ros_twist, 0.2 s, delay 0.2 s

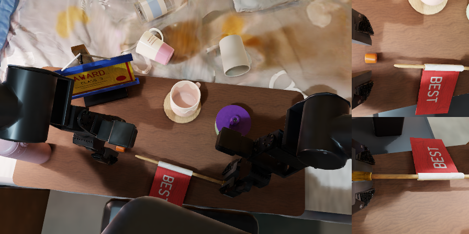R 209 -106 113, -26 36 -90, 92 -17 -34, 14. L 280 189 146, -4 -26 -96, -99 15 0, 45. Camera 164 24 925, 26 3 -97, 10 -99 0

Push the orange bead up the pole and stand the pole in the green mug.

right_twist: {linear: {x: 0.000, y: 0.000, z: 0.000}, angular: {x: 0.00, y: 0.00, z: 0.00}}
right_gripper: {position: 0.000}
left_twist: {linear: {x: 0.005, y: 0.009, z: -0.027}, angular: {x: 0.00, y: 0.00, z: 0.00}}
left_gripper: {position: 0.045}
